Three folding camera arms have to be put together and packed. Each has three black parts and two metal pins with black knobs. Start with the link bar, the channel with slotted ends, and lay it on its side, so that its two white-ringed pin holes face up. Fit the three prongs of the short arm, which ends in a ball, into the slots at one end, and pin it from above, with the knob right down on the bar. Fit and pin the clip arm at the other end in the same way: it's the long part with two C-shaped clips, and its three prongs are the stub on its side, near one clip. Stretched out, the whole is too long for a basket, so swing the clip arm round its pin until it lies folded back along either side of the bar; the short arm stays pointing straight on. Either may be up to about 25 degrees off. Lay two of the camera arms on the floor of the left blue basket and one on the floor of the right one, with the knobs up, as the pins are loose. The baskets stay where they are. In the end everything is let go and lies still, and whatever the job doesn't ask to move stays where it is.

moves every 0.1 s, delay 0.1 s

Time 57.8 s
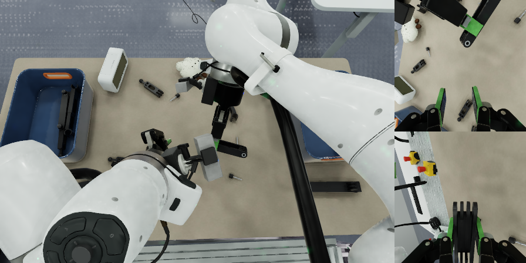C571 R518650295483570430518572567033e580578242 L495632284513585551530546416044e406541176

L562505488516520512500
L563515499516520513500
L557527517514517512500
L550531525513515510500
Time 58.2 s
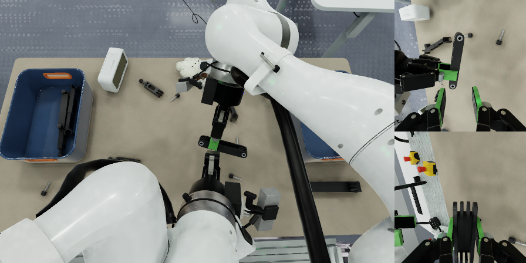C571 R518650295483570430518572567033e580578242 L520635280516575564494565424044e416543183

L529524524508508505500
L514517515503502501500
L502503506
hold
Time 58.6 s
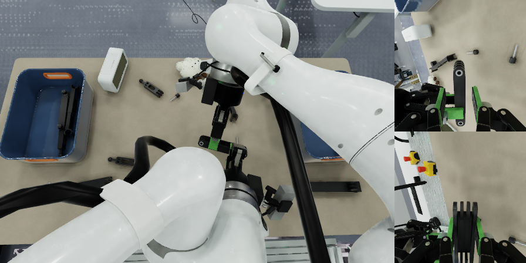C571 R518650295483570430518572567033e580578242 L530644288517571569482571432044e427548195

L502501499
L502501499
hold
hold
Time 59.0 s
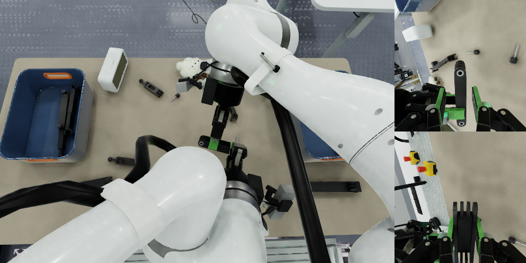C571 R518650295483570430518572567033e580578242 L530644288517570569482571432044e427548196

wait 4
L501507505499502500500
L503513509499503501500
L503515512
L504510511
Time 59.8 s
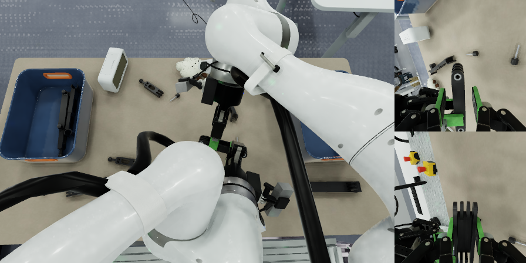C571 R518650295483570430518572567033e580578242 L531648291518571568480570432044e428549198

L503503505501500499460
L501502502500500499460
L500501500500500500460
L500500500500500500468
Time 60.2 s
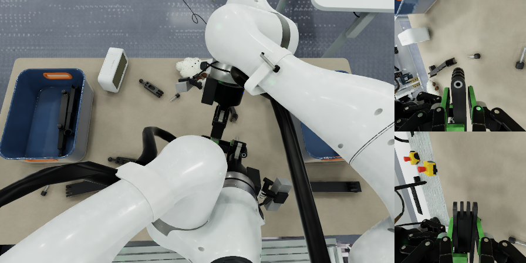C571 R518650295483570430518572567033e580578242 L532650293519571568480571432026e430550200

L500500500500500500478
L500500500500500500479
R500500500500500500518 L500500500500500500479
R501499501500500500518 L500500500500500500479
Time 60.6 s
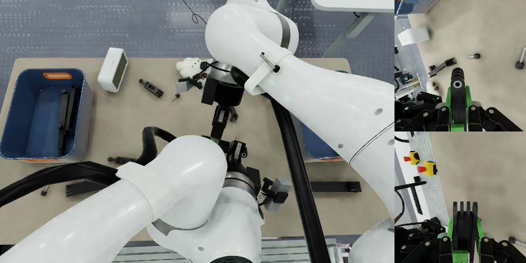C571 R518650295483570430518572567033e580578242 L532650293519571568480571432020e430550200

R501499501500500500518
R500499500500500500511
R504491508 L498500491497498499490
R508482516 L496500482495496498490
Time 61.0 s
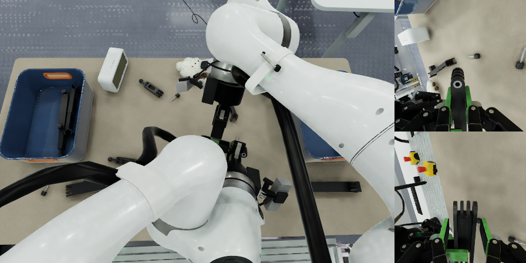C571 R518650295482570430518572567051e581577241 L532650292518571568481570431020e430550200

R531474511505501498500 L488502471488490495490
R550474500508501496500 L481505467482483493490
R560474485511501495500 L486504480487489496490
R559478482511502495500 L495501494496498500490
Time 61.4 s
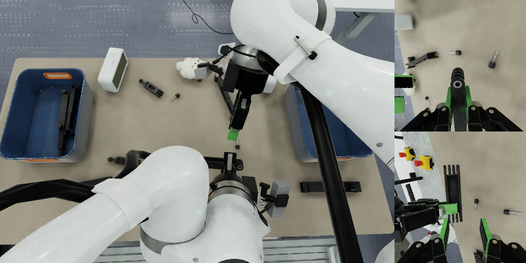C571 R532639298484575436522566572051e586570236 L528651282515581557498558419020e427548196

R555488483510503495500 L488509506490490497490
R553488484509503496500 L475518511479479493490
R537490490507501497500 L467520520474474493490
R522494494505500498500 L470520520476474495490
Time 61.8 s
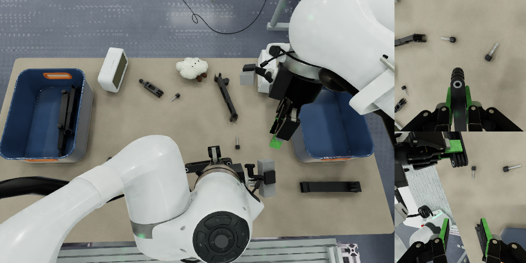C571 R554631292486584448529554579051e595552219 L520656285510590542522540411020e426548198

R507501499 L473520517477473499490
R503502500 L473520518477473500490
L473524519479474502490
L476528518481476503490
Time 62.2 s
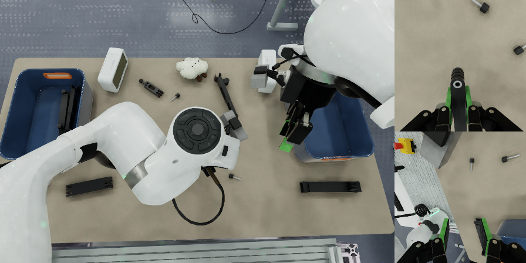C571 R558630291487586450530551581051e597550214 L506665293502599513559509420020e427553208

L489525508489487502490
L500517503497497500490
L503506496501500500514
L500502497500500500514
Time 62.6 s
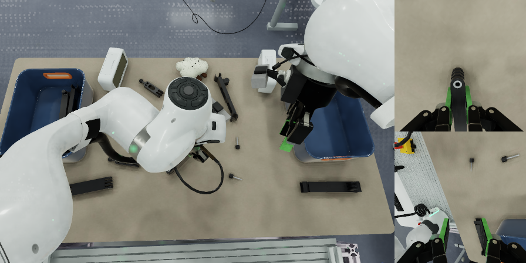C571 R558630291487586451529551581051e597550214 L502675296499600500571501430020e429558217

L497500500500500500514
L498500499500501500507
hold
hold
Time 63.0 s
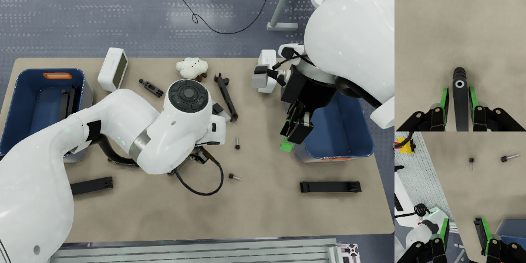C571 R558630291487586451529551581051e597550214 L502675296499600500571501430034e429558216

hold
L499498499
L500496500
L497483499500502500500
L493470498499504500500
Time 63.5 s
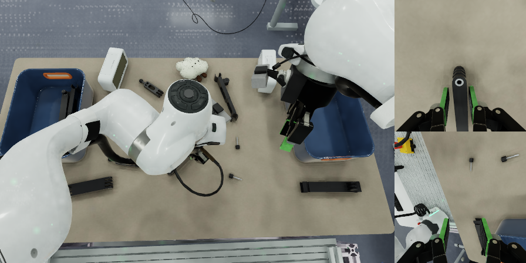C571 R558630291487586451529551581051e597550214 L502674296499600501571501429033e428557215

L470461494499519500511
L450462491499533500511
L434483488499538499510
L436498487499539498500
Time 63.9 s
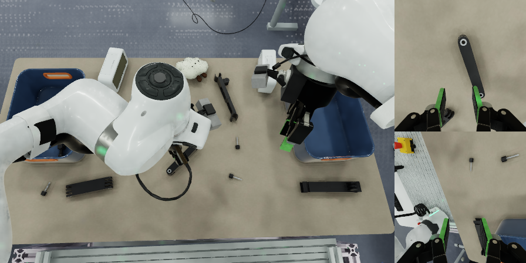C571 R558630291487586451529551581051e597550214 L487659294499600501543501410044e421550206

L464507491499524498500
L467517494500521499500
L460527493500530500500
L459528493500524499500
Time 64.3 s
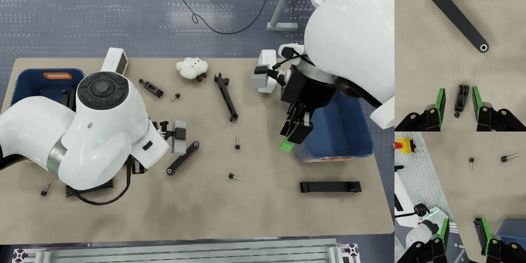C571 R558630291487586451529551581051e597550214 L469663290500600499501499400045e415546198

L475516497501513498500
L498502498500506499500
hold
hold
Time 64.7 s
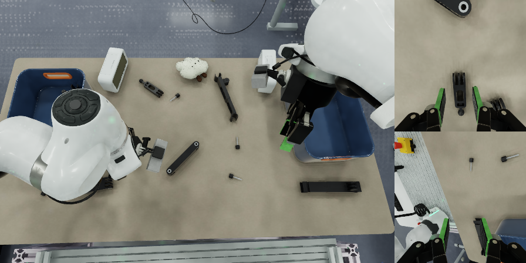C571 R558630291487586451529551581051e597550214 L460669288501600500483500401045e413545196

hold
hold
R490504506498504505487 L501509500
R480508511497507509487 L501519499500500501500
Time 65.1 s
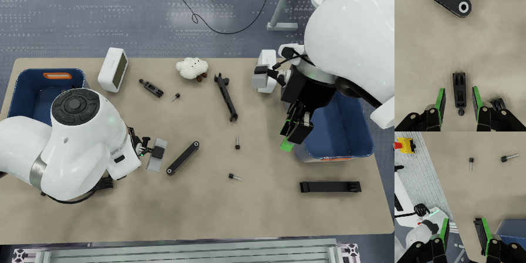C571 R557630292486586450529551581050e597550215 L460670288501600500483500402045e413545197

R461515521495513518490 L501521500
R449518525493517523500 L500515501
R443519529490519526500 L499505501501500500460
R444520529488517526500 L499503500501500500460
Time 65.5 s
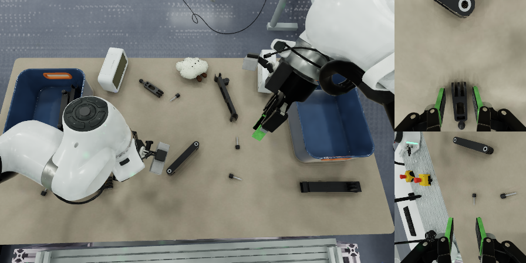C571 R540637299455573449529566569038e596556224 L460676288501600499483500402044e414546201

R442519527487515526500 L500502500501500500460
R442519525487514526500 L500501500500500500467
R458513513492509516500 L502487501501494500477
R475508501497504506500 L505474502502488500478
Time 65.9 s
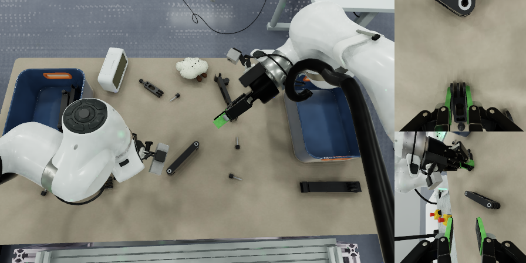C571 R517646309424542450514586550039e596567238 L460677288501600500484500401021e414546200

R490496496 L513472505504473499478
R496497499 L519481506505460497490
L522492510506456495490
L521491511507456494490
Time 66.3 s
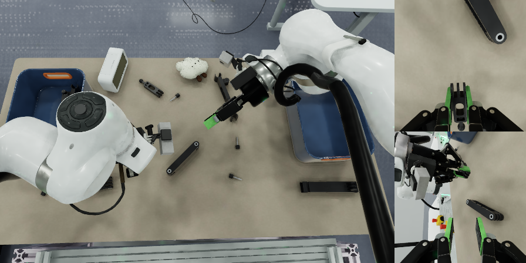C571 R513647308422539451513586548039e595569239 L466667291503600507530506405021e414545196

R499498500 L521489510506456493490
R499498500 L521488508506457493490
L520488510505457491490
L520489511505456490490
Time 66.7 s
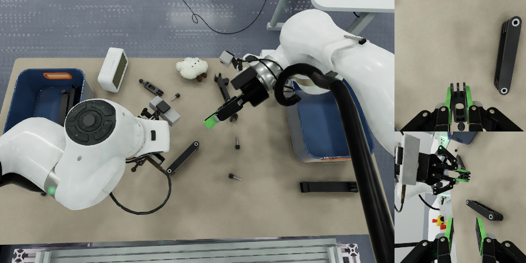C571 R513647308422539451513587548039e595569239 L475663295506598519583505445021e415545195

L520490510505457488490
L522490510505457487490
L521490510505460487490
L512494507503475492490
